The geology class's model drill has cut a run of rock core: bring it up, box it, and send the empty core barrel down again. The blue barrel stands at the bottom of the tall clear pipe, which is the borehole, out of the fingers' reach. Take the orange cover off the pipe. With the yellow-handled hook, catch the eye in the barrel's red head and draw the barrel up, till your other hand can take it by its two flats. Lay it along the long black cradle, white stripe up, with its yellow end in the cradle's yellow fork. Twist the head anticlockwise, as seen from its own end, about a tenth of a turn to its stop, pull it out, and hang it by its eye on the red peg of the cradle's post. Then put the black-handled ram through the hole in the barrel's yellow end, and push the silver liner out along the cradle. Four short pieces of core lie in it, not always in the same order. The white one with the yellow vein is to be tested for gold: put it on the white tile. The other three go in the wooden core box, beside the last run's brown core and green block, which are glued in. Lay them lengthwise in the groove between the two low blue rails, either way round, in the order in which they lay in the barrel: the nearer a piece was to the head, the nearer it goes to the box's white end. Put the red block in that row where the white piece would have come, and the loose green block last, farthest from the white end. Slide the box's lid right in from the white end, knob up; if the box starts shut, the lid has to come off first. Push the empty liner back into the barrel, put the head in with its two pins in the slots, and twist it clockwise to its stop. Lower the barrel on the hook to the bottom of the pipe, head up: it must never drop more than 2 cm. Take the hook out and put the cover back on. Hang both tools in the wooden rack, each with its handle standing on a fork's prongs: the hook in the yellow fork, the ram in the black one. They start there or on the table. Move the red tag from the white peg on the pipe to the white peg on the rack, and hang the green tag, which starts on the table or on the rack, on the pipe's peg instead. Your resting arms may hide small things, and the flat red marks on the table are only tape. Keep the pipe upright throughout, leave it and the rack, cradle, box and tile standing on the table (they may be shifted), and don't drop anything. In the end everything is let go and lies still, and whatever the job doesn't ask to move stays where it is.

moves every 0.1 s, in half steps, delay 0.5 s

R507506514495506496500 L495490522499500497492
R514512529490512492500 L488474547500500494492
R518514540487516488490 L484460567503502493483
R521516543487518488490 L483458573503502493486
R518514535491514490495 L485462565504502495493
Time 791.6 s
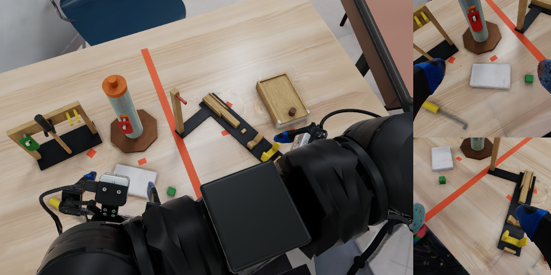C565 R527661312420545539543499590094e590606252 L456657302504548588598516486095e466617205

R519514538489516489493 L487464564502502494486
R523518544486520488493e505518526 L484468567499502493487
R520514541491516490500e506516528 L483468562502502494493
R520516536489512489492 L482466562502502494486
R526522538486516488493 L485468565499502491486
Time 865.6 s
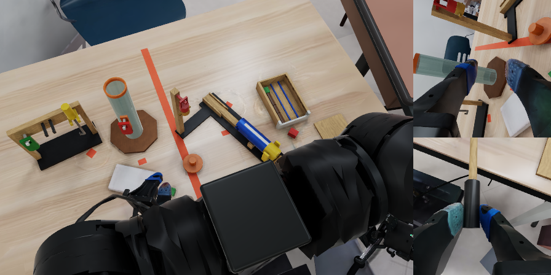C565 R574691293446564554572502569017e598605276 L476669308528523593535588468029e456627218

R489504506
R493500508
R493500512
R491498516 Le510502496
R494498515 Le512502496
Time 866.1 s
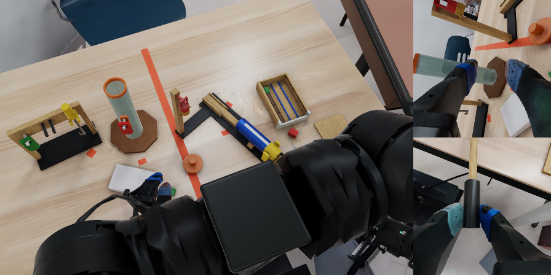C565 R573696295446565554572502569017e597609275 L476669308528523593535588468029e456628218

R497498507
R500498506
R500500504
hold
hold
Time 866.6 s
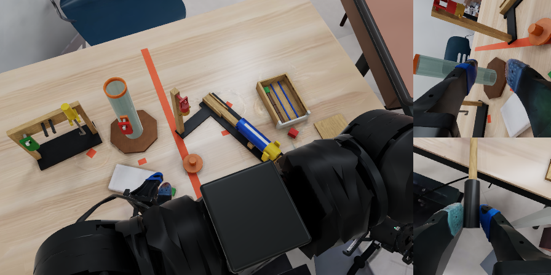C565 R571696297446565554572503569017e597609276 L476669308528523593535588468029e457628218

hold
hold
R499500502
R497500503
R496498505
R494498509
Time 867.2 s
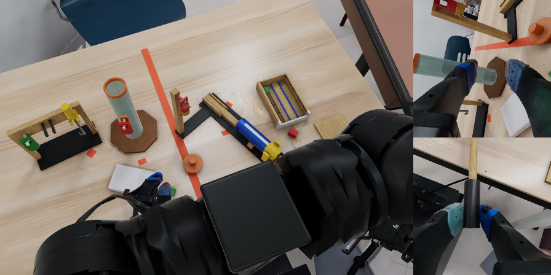C565 R570696298446565554572503570017e597609276 L476669308528523593535588468029e457628217

R491498511
R488498513
R492498510
R495500507
R494500509
R495498507
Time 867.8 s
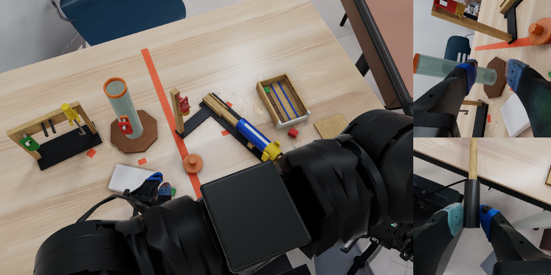C565 R570696298446565553572503569017e597609276 L476669308528523593535588468029e458628217

R498498506
hold
hold
R492498510
R484498519
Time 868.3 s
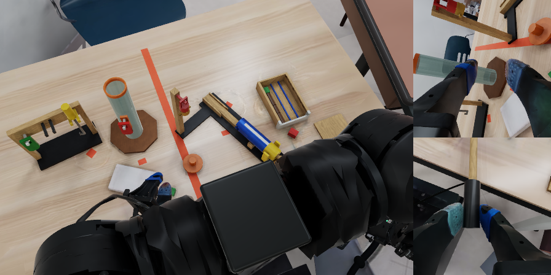C565 R568696300446565553572503569017e597609277 L476669308528523593535588468029e458628217

R472498532
R466498536
R463496539
R463496539
R460496540
R461496538
